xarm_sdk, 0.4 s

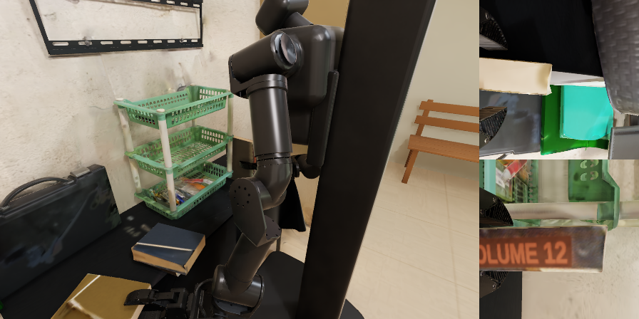R 304 -155 125, 99 -3 -14, -2 -100 3, 40. L 179 579 19, 82 57 -8, 5 7 100, 71. Camera -294 745 680, 51 -73 -45, -82 -57 0
right.set_servo_cartesian([304.2, -155.5, 124.6, 168.3, -81.8, 10.3])
right.set_gripper_position(320)
left.set_servo_cartesian([178.8, 579.1, 19.0, 94.8, 1.6, 124.7])
left.set_gripper_position(575)

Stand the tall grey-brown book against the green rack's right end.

right.set_servo_cartesian([303.8, -154.5, 122.7, 168.6, -81.4, 10.1])
right.set_gripper_position(453)
left.set_servo_cartesian([178.8, 579.1, 18.9, 94.8, 1.6, 124.7])
left.set_gripper_position(247)
